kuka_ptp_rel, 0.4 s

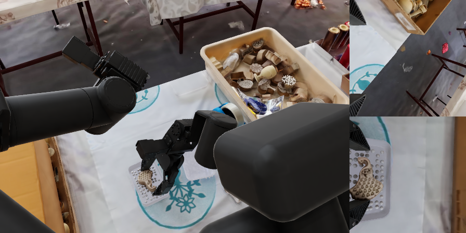R joints -31 -15 55 -101 23 51 69, 372 105 21, -6 52 -85, 99 11 0, 83. L joints 68 146 58 -115 158 -43 68, 582 168 253, 61 24 -76, 62 -74 27, 108. Camera -15 168 880, 55 -21 -80, -36 -93 0

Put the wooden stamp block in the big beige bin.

R: PTP_REL {A1 -0.25, A2 0.09, A3 0.21, A4 0.21, A5 -0.09, A6 0.08, A7 0.17}
R: GRIP(54.6)
L: GRIP(107.6)
